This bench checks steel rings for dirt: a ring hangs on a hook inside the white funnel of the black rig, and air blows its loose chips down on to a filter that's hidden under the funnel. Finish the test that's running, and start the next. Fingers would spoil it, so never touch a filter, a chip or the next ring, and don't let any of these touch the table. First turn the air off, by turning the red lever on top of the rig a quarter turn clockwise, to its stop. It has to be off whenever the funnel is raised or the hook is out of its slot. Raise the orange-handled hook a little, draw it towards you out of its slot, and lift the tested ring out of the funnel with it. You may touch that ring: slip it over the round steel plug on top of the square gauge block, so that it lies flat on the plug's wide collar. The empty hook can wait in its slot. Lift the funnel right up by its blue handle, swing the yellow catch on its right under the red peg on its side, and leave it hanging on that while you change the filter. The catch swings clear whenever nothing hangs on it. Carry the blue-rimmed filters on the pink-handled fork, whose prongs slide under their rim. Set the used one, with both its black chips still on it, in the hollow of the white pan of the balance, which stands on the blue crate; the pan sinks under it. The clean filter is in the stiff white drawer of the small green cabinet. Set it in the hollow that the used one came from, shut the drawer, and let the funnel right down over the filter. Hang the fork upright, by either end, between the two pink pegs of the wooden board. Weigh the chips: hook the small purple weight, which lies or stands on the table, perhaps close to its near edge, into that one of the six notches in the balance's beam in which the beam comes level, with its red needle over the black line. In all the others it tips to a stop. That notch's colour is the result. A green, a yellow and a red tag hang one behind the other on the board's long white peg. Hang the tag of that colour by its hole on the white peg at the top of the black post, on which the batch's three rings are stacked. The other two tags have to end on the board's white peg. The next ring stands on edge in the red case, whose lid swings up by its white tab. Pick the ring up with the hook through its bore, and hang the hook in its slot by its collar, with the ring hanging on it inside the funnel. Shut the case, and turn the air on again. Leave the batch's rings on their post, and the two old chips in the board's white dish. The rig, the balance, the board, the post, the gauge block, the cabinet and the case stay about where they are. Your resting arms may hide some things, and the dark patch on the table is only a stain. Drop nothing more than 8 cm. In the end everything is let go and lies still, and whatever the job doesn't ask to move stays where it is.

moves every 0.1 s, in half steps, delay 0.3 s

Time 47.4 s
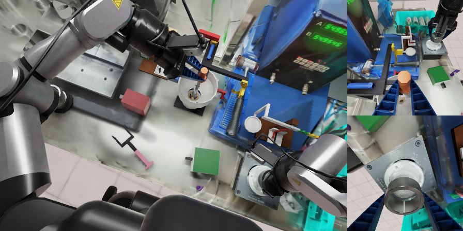C575 R587684247511599489571500571068e612586207 L531648318581552471467499406018e430618295

R501506502 L501502502
R501506502 L504502503
R500506500 L504502505
R498506501 L504502503
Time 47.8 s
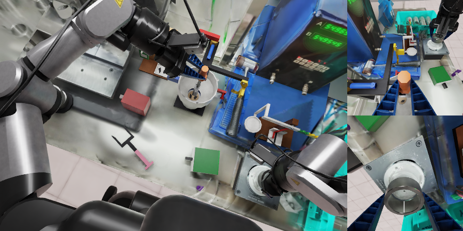C575 R587685247511599489571500571068e613588207 L532649319581552471467499406018e431618295

R498508501 L502502504
R498508501e504514503 L502502504
R498506501e504514500 L504502503
R498506501 L504502503e508488503
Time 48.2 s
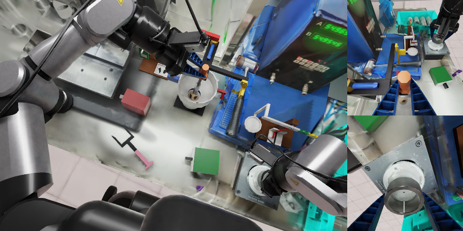C575 R587686247511599489571500570068e613589207 L532649321581552471467499406018e432618295

R501506502 L504502505e508488503
R499506503 L502502508
R499508503 L503500505
R498508501 L503502501
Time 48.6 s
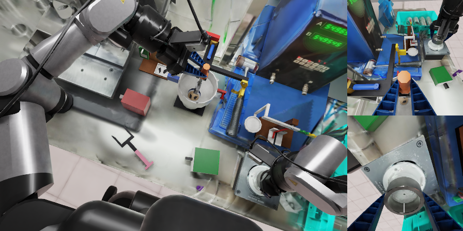C575 R587687247511599489571500570068e613591207 L533649322580552471467499406018e433617296

R498506501 L504502503
R498506501 L503504501
R498508501 L503504501
R498508501 L503504501
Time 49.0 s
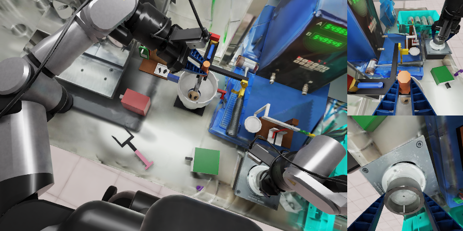C575 R587688247511599489571500570068e613591207 L533649323581552471467499406018e435616296

R498508501 L504504503
R501506502 L503502501
R501506502 L502504499
R499506503 L501506497
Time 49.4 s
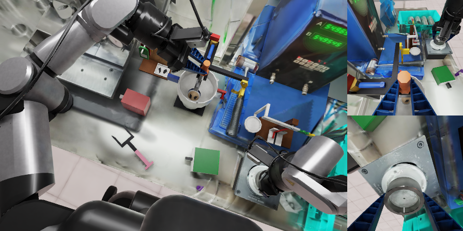C575 R587690247511599489571500570068e613592208 L533649324581552471467499406018e436616296

R498508501 L501508497e503492501
R498508501 L501510497e501492502
R498508501 L498508501
R499506503 L498504501
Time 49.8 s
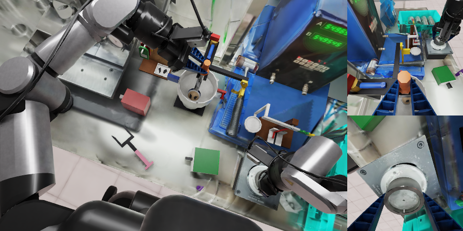C575 R587691247511599489571500570068e613592208 L534650324581551471467499406018e436616296

R501506502
R501506502
R498508501
R498508501
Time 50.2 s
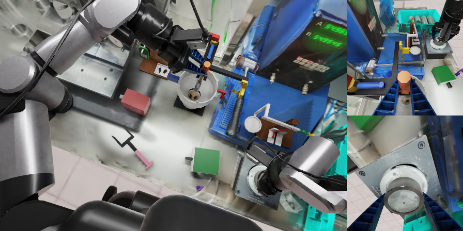C575 R587692247511599489571500570068e613593209 L534651324580552471466499406018e436616296

R498508501
R500500500 L500500500
hold
hold
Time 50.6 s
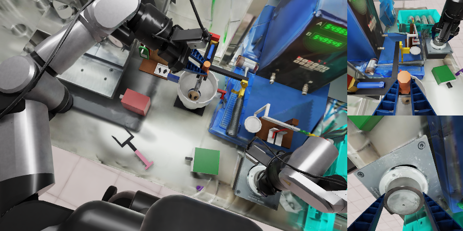C575 R587693247511599489571500570068e613593209 L534651324580552471466499406018e436616296

hold
hold
R500502500500500500515 L500500500500500500514
R500502500500500500515 L500500500500500500507
R500500500500500500511
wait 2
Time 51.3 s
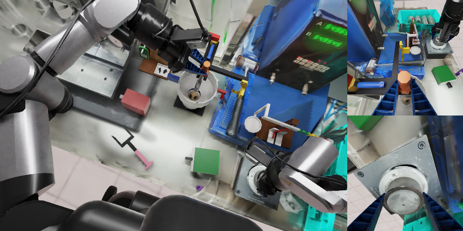C575 R587693247511599489571500571080e613593209 L534651324580552471467499406026e436616296

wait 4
R499488503 L498498501
R499476503 L495498503
R500470504 L493496503
R499470503 L495494503
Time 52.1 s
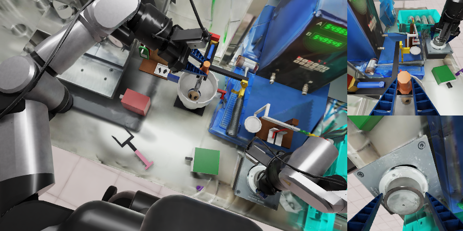C575 R587693247511599489571500570082e613593209 L534651324580552471467499406025e436616296

R497470504 L495494503
R498470505503500501500 L495494503
R500470504 L495494503
R499470503 L495494503499502498500
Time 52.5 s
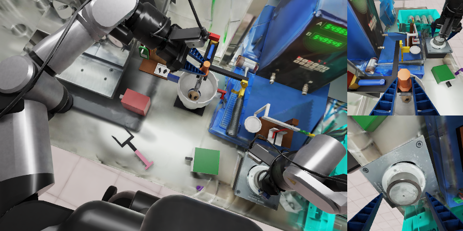C575 R587687247511599489571500570082e613591207 L532651324580552471467498406025e436615296

R495472509504500503460 L493494503499502498516
R492474517507500506460 L496492502500500500516
R493474519509502505460 L498492501500500500508
R494476520509502505460 L496492502
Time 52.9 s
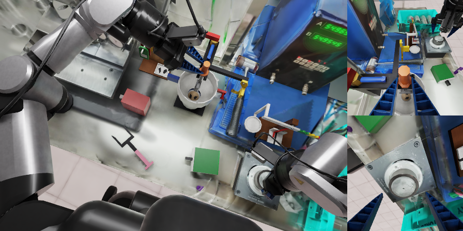C575 R587681248510599490571500570074e613589205 L531650325580552470466498406028e435615296

R491476519507502506465 L495494503e496486500
R493476519507502506482 L495492503e496484500
R494474520507500506500 L493498503
R494474520507502506500 L495496503
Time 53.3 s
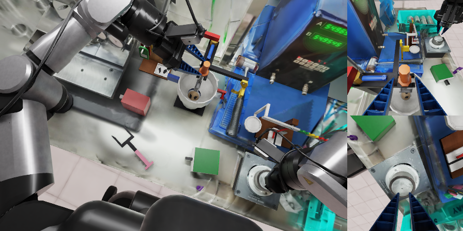C575 R585676251505600495572499569000e613587202 L530648325580551469466498406039e435614296

R495484513505502502500 L496498502
R495486513505500502500 L496498502
R492482517507500506500 L495496503
R492476521510502507500 L494496501
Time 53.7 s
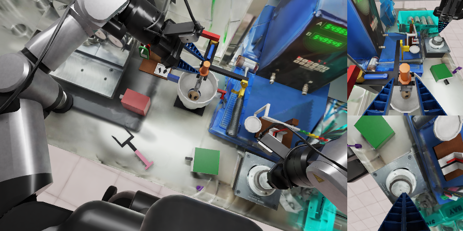C575 R584672254502600499573499569000e613586201 L529648326580551470466498406039e434613296

R494476520509502505500 L493496503
R492476521507502506500 L494496501
R492476521507502506500 L495494503
R492476521510502507500 L494494501
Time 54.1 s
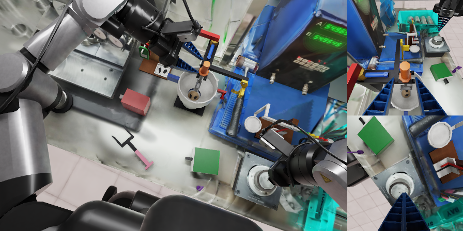C575 R583668258499600504573498568000e613585200 L527648326580552470466498406039e434612296

R493480519507500506500 L495494503e497486499
R494482520507502506500 L487500506503500501500e495486498
R491482524510502507500 L478510510
R494488516506500504500 L486508507
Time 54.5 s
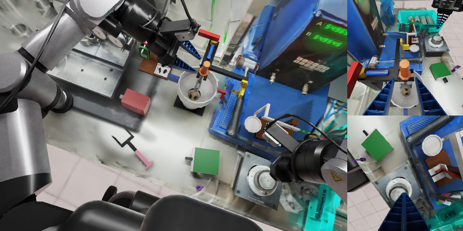C575 R581664261495599509574498567000e613585198 L526647326580551469466498406039e433612296

R496490515506500504500 L488516503502500504500
R493490523508502507500 L488524503504500505500
R493488528511502508500 L484528503504500505500
R492488526511502508500 L484528503
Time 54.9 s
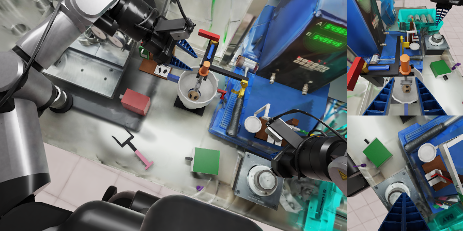C575 R580661265491599514574497567000e613585198 L523648328580553471466499406039e432611296

R492488526509502509500 L485528505504500505500
R493490528509502509500 L486530507504500505500
R493494528511504508500 L486528504504500503500
R493498528511504508500 L486530504503500505500
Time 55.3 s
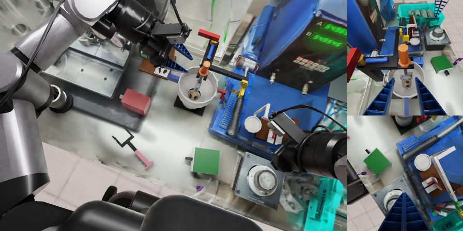C575 R578659271485597521575497566000e613585197 L520654329578556473466501406039e430612295

R493498528510502507500 L486530502503500505500
R493498528510502507500 L486528504502500504500
R491500528511502508500 L485530505504500505500
R493500528511502508500 L486530504504500505500e493498499
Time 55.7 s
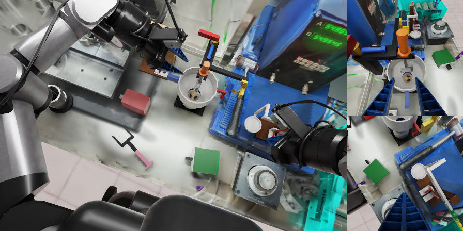C575 R576658276481594528577497564000e613585197 L518658330577558474466502406039e429613295

R498500514504502505500 L491518500
R498504514504502505500 L492516502
R493506523508502507500 L491520504504500503500
R493508528509502509500 L486528504
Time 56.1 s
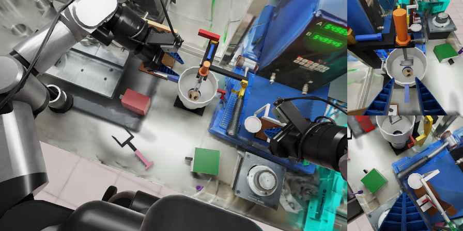C575 R575657282476591535578497562000e614586197 L515664331575561475466503406039e428614295

R493506528509502509500 L486528502502500504500
R494508525509502509500 L485530505503500505500
R492508526509502509500 L486530504
R496506515504500505500 L493518503
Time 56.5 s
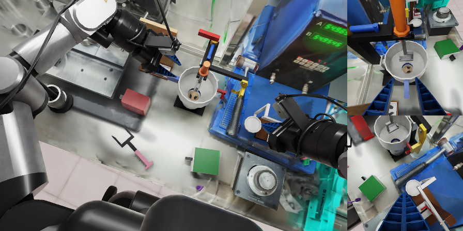C575 R574658287472587541579497561000e614587197 L513668332574563476466504406039e428614295

R496506515504500505500 L492520502
R493506523508502507500 L490524502497500504500
R494510525510502507500 L490530502495500503500
R494510525508502507500 L490530502495502503500
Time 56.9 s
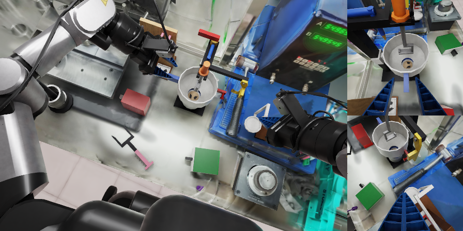C575 R573659292468583546580497560000e614588198 L511672333573564477466505406039e428616295

R495510527509502509500 L488530503495502503500
R492510526509502509500 L490526502495500503500
R495508513504502505500 L496518500
R495506513504500505500 L499508498
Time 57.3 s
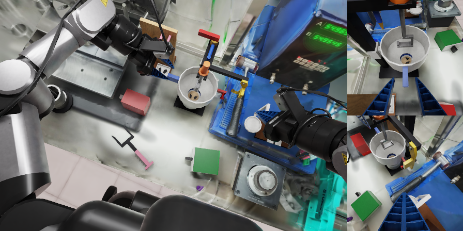C575 R572660297465578552581497559000e614590199 L509677334572565475465502406039e430618295

R495506518507500506500
R496508520505502506500
R495506518504502505500
R494504516506502504500
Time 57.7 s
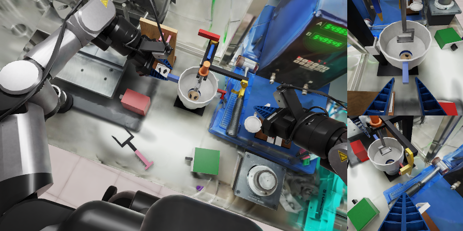C575 R571661301462574556581498558000e615591201 L508680334571565474466500406039e433620295

R495504513504500505500
R496506511504500505500
R497504512
R495504509502500504500 Le504490503
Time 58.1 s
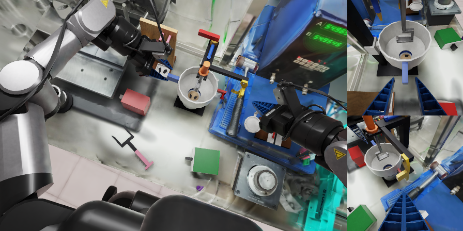C575 R570662304460570559582498558000e615593202 L508680334571565474466500406039e433620295

R496504511504500503500 Le504488503
R498504510 L496498506
R497502508504500503500 L499498503
R499502507e503514501
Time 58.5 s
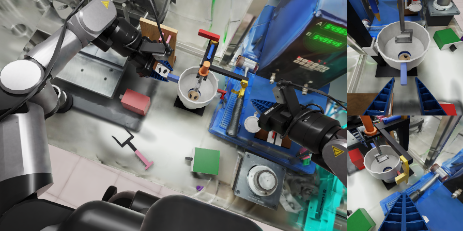C575 R570663306459567561582499557000e615594203 L508680333571565473465499406039e433619295

R499502503
R497502504501502502500
R496502506
R494504505501500502500
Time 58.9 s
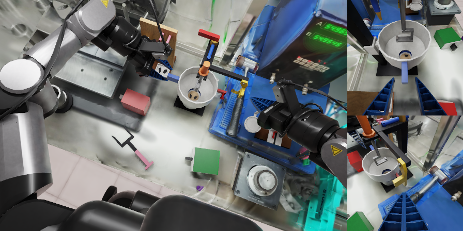C575 R570663308458565563582498557000e615596204 L507680334571565473466499406039e433619295

R496502506504500503500
R499502507
R496502506
R494500507502500504500
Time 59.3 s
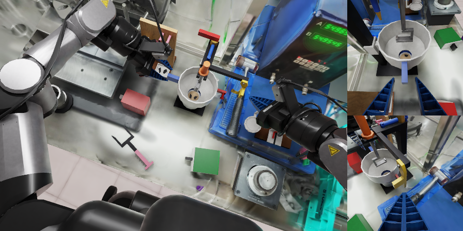C575 R569663309458564564583499556000e615596204 L507680334571565473466499406039e433618295

R497500508
R499504507504500503500
R498502505
Le505492502
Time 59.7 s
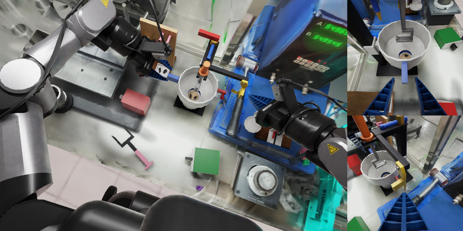C575 R569664310457563565583499556000e615598205 L507680334571565474466499406039e433618296

Le505492502
hold
hold
hold
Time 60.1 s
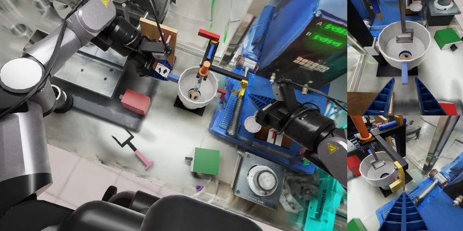C575 R569664311456562566583499556000e615598205 L508680334571565474465500406039e433618296

hold
hold
hold
hold
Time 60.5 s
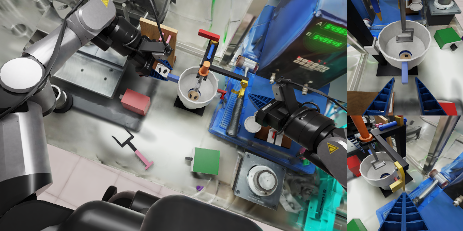C575 R569664311456561566583499556000e615598205 L508680334571565473466499406039e433617296

L506504499500500500491
L512510497499500498491
L517512494499500498494
L514516493
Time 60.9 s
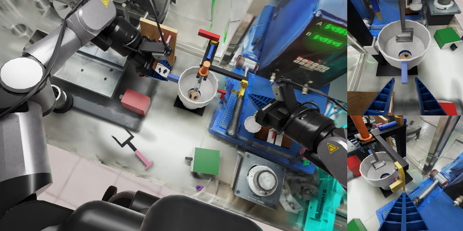C575 R569664311456561566583499556000e615598205 L508680334571565474466499406038e433617296

L515516491
L515516491
L508512494498502501470
L502506495498502501470
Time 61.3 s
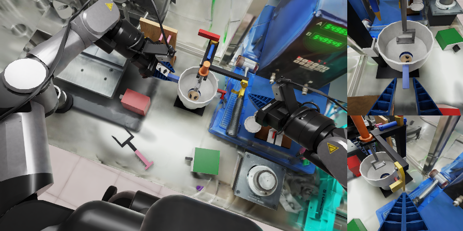C575 R569664311456561566583499556000e615598205 L511682333572564474466500406030e434619296

L499504498500500500485
L500504500500500500489
L500502500500500500489
L500502500500500500489
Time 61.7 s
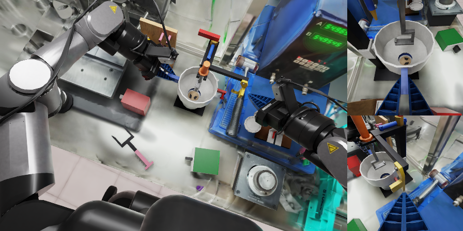C575 R569664311456561566583499556000e615598205 L512683332572564473465500406012e435619296

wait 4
L500490500
L500478500
L500468500
L500476500
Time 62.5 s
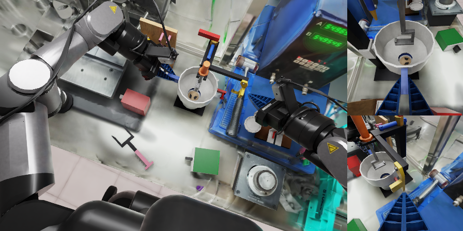C575 R569664311456561566583499556000e615598205 L512683332572564473465500406012e435619296

L500476500
L500470500
L500464500
L500474500
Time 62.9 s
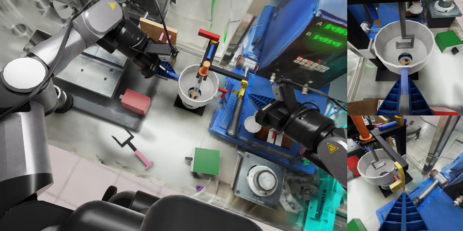C575 R569664311456561566583499556000e615598205 L512680332572564473465500406012e434617296

L500474500
L500468500
L500462500
L500474500
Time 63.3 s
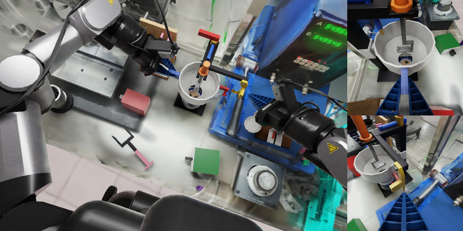C575 R569664311456561566583499556000e615598205 L512675332572564473465500406012e433614296

R496500500 L500474500
R492500502 L500470500
R489500501 L500468500
R487498501 L500472500
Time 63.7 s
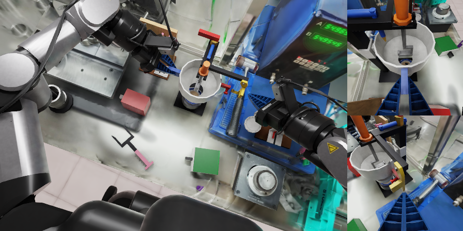C575 R569664311456561566583499556000e615598205 L512670332572564473465500406012e432612296

R487498501 L500474500
R489498501 L500482500
R489500501 L500490500
R487502501 L500492500
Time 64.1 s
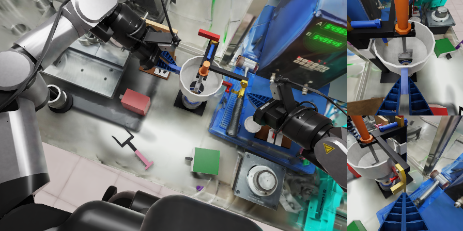C575 R567664312456561566583499556000e615598206 L512665332572564473465500406012e432610296

R484504503 L500492500
R486504502 L500494500
R489502501 Le500488500
R490502502 Le500488500
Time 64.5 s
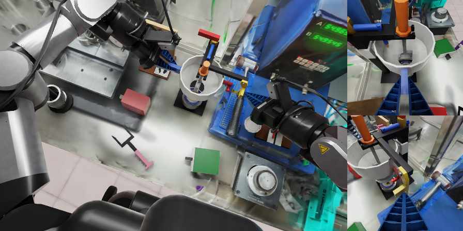C575 R565664312456561566583499556000e615598207 L512664332572564473465500406012e432609296

R488502503
R489502501
R491500500
R491500500
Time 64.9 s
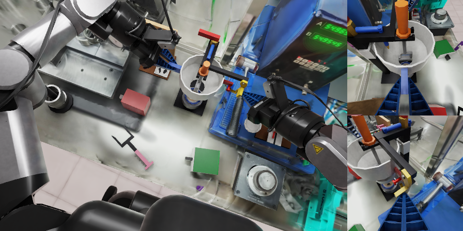C575 R563665313456561566583499556000e614597209 L512664332572564473465500406012e432608296

R490500502
R492502502
R496500500 L500502500
L500506500
